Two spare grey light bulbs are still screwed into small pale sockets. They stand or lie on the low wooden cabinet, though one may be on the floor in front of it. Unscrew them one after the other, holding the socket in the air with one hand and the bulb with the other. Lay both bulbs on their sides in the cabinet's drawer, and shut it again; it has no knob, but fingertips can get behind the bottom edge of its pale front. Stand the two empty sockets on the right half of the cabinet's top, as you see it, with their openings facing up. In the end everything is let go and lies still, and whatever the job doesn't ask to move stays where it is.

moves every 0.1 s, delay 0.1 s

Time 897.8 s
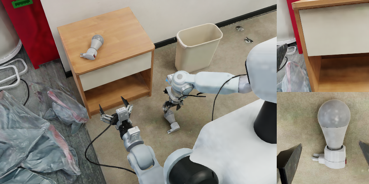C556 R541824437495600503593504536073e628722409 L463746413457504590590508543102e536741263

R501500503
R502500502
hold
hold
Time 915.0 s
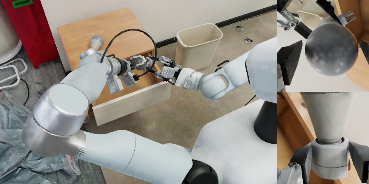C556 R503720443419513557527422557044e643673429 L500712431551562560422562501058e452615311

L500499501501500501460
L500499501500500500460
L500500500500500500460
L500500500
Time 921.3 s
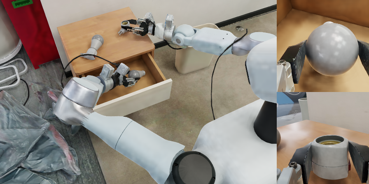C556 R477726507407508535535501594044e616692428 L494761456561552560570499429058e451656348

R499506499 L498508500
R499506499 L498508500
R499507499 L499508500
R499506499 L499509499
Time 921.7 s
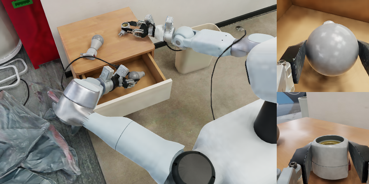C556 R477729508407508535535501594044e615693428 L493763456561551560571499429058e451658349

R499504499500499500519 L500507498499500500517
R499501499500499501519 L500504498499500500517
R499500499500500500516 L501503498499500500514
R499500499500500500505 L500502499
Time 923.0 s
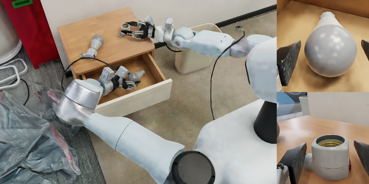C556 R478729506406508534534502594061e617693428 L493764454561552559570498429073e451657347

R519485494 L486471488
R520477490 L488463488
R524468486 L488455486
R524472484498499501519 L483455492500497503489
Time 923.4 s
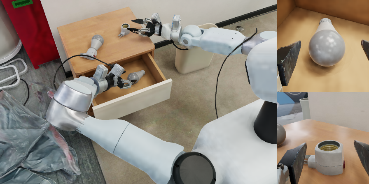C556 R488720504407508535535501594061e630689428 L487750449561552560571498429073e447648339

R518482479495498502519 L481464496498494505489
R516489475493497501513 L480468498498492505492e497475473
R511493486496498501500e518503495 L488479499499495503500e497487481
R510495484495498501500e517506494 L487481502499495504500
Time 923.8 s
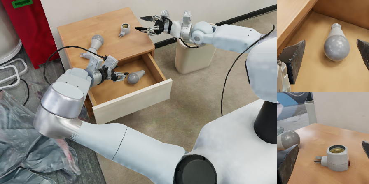C556 R495714497406508532533508594080e642686427 L479738448552558563577500436063e446637329

R514498477491497501500 L479477505497492506500
R518496473491497502500 L473470507497490507500
R511497483495498501500 L484481504499494504500
R510500479493498500500 L484484506499495504500
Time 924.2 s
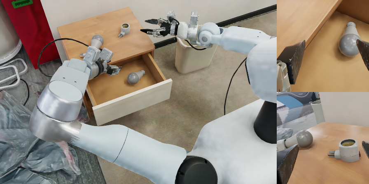C556 R500713489404510528529518594080e651686424 L471730450540564565583504444063e447630325

R514499474490497501500 L475484509497491506500
R517500470490496501500 L471475515497490508500
R510501480494497500500 L483483509498495505500
R510501479493498500500e515504491 L482485512499494505500
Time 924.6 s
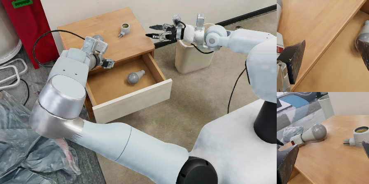C556 R505713480403512523525530592080e658686421 L462724453528570566588508453063e450625326

R514500472489497501500e520504488 L474486515497491506500
R516502469489496501500 L474480519497491506500
R510500479493497500500 L482484514499494504500
R508500482494498500500 L485488513500496504500e503499505
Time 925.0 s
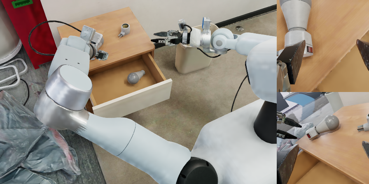C556 R510714469402513517521542588080e664686417 L453720458516575565592512463063e453621329

R509500482494498501500 L484491512498495504500
R509502483494498501500 L487490513499496504500
R507502486495499501500 L490491511500497503500
R506501489496499500500 L491494507499497502500
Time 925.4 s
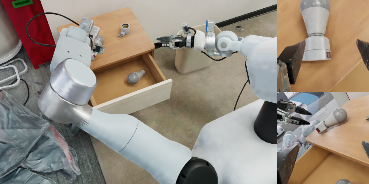C556 R513713464402513514519548585080e668685415 L449717462509577563593516468063e455620332

R505501491497499500500 L492495506499497502500
R504500493497499500500 L493495507
R504501493497499500500 L494496506500498501500
R504501493497499500500 L495496505500498501500
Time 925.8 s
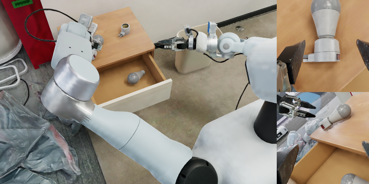C556 R515713460402513512517553583080e670685413 L445716464505578562594517471063e456620334

R504501493 L495495506500498502500
R503501495e504504496 L496496504
R502500497e502504497 L499497503
L499498501
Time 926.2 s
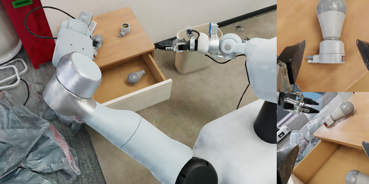C556 R516713458402513511517554582080e671685412 L444715465503578562594519472063e457620336

L499499501
R501502501
R501502501
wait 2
L501512508
L503524515501501500500
L505530515
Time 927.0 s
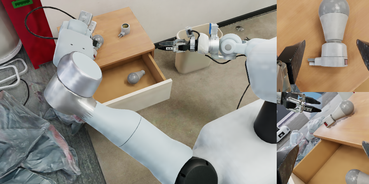C556 R516714458402513511517554582080e671686412 L445719469503578563594519472063e457622338

L502524512
L501517511
L500513510
L500511509
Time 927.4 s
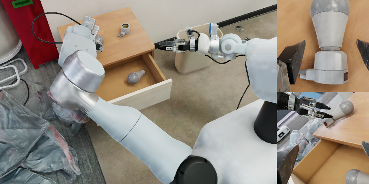C556 R516714458402513511517554582080e671686412 L445727472503578563594519472063e458627344

L500508507
L500507506
L500506505
L501506505
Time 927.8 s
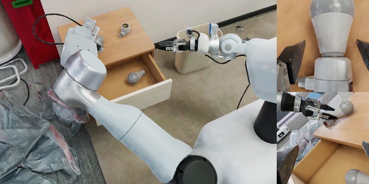C556 R516714458402513511517554582080e671686412 L445731475503578563594519472063e458630348

L502505505
L502506505
L501504503e498506501
L501501501501501499460e497504499
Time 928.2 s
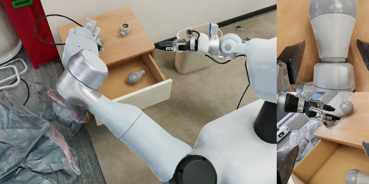C556 R516714458402513511517554582080e671686412 L445733477503578563594519472063e458632349

L501500500501500499460
L500500499500500500460
L500501499499500500460
L500501499499500500460
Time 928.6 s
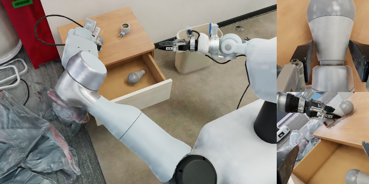C556 R516714458402513511517554582080e671686412 L445733477503577564594519472042e458633349

L500501499500500500460
hold
hold
hold
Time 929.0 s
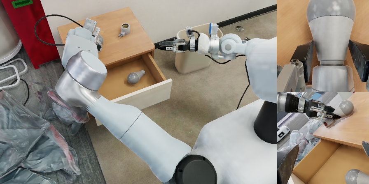C556 R516714458402513511517554582080e672685412 L445733477503577564594519472042e458631348

hold
R502497495495499500500 L501485498
R503493490492498500500 L502471496
R502492491494498501500 L502469499
R502491490494498501500 L511474494503506501490
R503492488492498500500 L521478485504513502490
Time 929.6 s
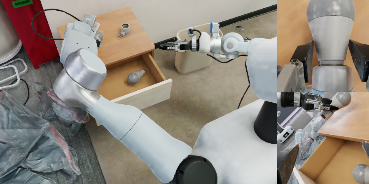C556 R517712454401515508515563576080e673684411 L447724474505577564593520469042e458627344

R502491489494498500500 L518480486504511502490
R501492489494498500500 L521484486504510502490
R502493489493498500500 L527485483504513503490
R502493489493498500500 L527486481504512502490
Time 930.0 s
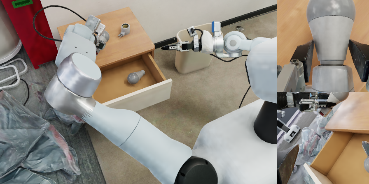C556 R519710450401516503514570570080e675683410 L456718467513574566585526454042e456622335

R503494490493498500500 L527487481505512502490e492495475
R503495489493498500500 L528489480505513503490e491497474
R502495490493498500500 L528488482505512502490
R502496489493498500500 L530488483506512502490
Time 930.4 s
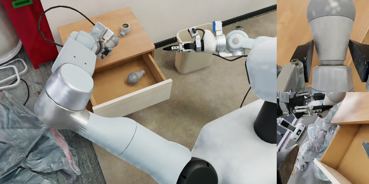C556 R520709446401516500512577563080e676682409 L464714460520571567576532444042e453620327

R503497488493498499500 L530491480506513503490
R502498489494498499500 L525494482505511503490
R502498489493498500500 L525494483506511503490
R503499489492498499500 L527495481508513503490
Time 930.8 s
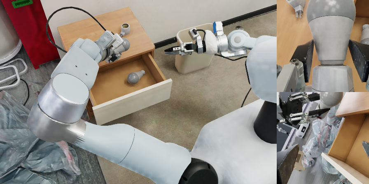C556 R521708442402517495511583554080e677681409 L476712451530566569562541433042e451619318

R503501490493499499500 L523497483506511502490
R502501489493498499500 L523500483506510502490
R503504487492498499500 L527500481508512503490
R502504490494499499500 L524502483506510502490
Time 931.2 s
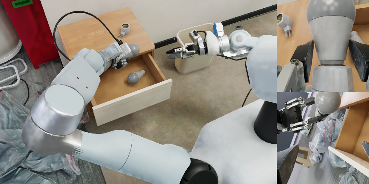C556 R522708438402518491512589545080e678681408 L487712442539561569548550428042e449620312

R503505489493498499500 L523503484507510502490e493510487
R503504488492498499500 L523503483508511503490e492511487
R503505491493498499500 L524504483506509502490
R501503494496499499500 L515501491504505501490
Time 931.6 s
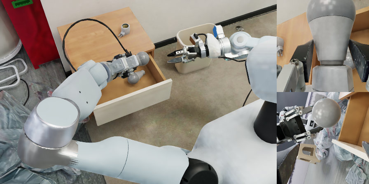C556 R524710433403518486512592536080e679680407 L495715435546557568535558427042e447623308

R500502495497500500500 L511501493503504500490
R501502494497499500500 L510501494504505501490
R501503494496499499500 L511502493504505501490
R501502496497499499500e500493502 L509502494503504500490
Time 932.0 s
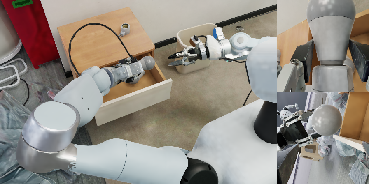C556 R524711432403519485513594532080e679680407 L500716432550555567529562428042e446625307

R501502497498499500500e500492502 L508501495503503500490
R500500497 L506501496503502501490
R500501498498500500500 L507500496502502500490
R500500498 L507500497502503500490
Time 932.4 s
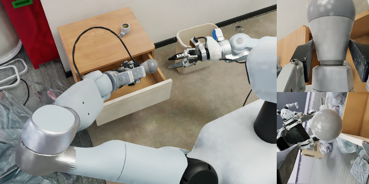C556 R524712431403519484513594530080e679678408 L502717429552553567526565428042e446626306

R501500497498500500500 L506500497502503500490
R501500497 L504500498
R500500498
Re499496502 L500498501
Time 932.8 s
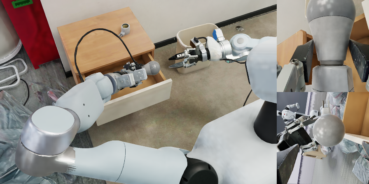C556 R525712430403518484513595529080e679678407 L504718428554552566524565428042e445626306

L500498501
L500498501
L500498502
hold
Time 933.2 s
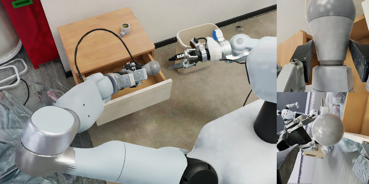C556 R525712430403518483513595528080e679678408 L504717428554552566525566429042e445626306

hold
hold
hold
hold
R485503498499499501500
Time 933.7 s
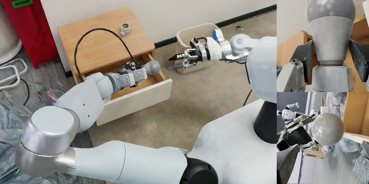C556 R525712430403518483513595528080e678678409 L504717428554552566524566429042e445626306

R473504497499498502500
R472505497499497502500
R485505501
R488505500
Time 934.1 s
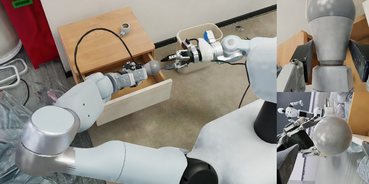C556 R515713429403515480509596527080e672681413 L504717429554552566524566429042e445626306

R487505498
R486504496
R489504498
R491503499
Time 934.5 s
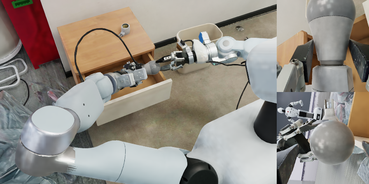C556 R510714428403515480509596528080e668683415 L504717429554552566524566429042e445626306

R493503499e494496505
R493503499e494495505
R492502498
R492502498
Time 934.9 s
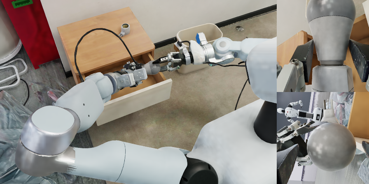C556 R508715428403515480510596528080e666682417 L504717429554552566524566429042e445626306

R496502499500500500460
R499501501500500500460
R500501501500500499460
R499500500500500500460
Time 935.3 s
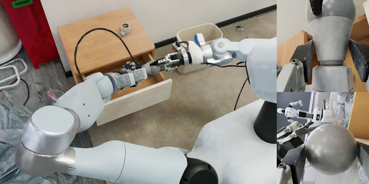C556 R507715427403516480510596528058e665683418 L504717429554552567525566429042e445626306

R499500499500500500460
R499500499500500500460
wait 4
L500500499500500500524
L500500499500500500524
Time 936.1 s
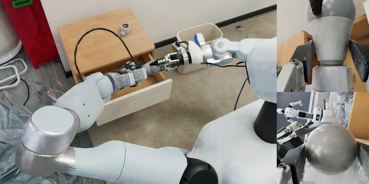C556 R506715427403516481510596528058e665683418 L504717429554552567525566429044e445626306

L500500499500500500520
L499500500500500500506
hold
hold
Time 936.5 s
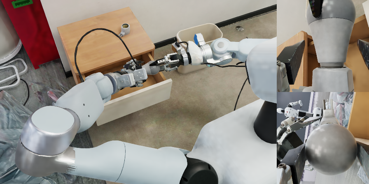C556 R506715427403516480510596528058e665682418 L504717428554552566524566429064e445626306

hold
R501500501501506495490 L493504502499494506500
R501501502502511490490 L487508505498488512500
R500497496503510490490 L493508504498489512500
R499496495503508491490 L496508503498491510500
R500497496502506493490 L496508503498492508500
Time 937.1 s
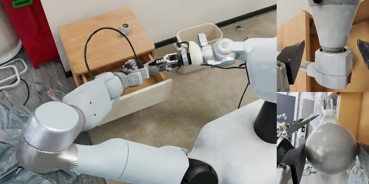C556 R506717429405531497529592527058e667680417 L498721431532561572525568431064e448622307

R500497498501505495490 L498505503499494506500
R500498499501505496490 L499504503499495505500
R500498499502505496490 L499505503499495505500
R500498498501504496490e498505501 L500506503499496505500
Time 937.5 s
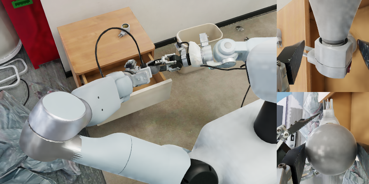C556 R507717429407537504537589526058e667678417 L496723433521564574526569432064e450619311

R499498497501504496490e496506501 L500506503499496505500
R499499498501503497490 L500504503499497503500
R499499497 L502502501499499501460
L501501500500500500460
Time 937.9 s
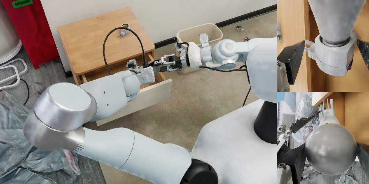C556 R507716428410542509543587525058e666679418 L496725434514566574525570433059e451617315

L501501500500500500460
L500500500500500500460
L500500500500500500460
L500500500500500500460
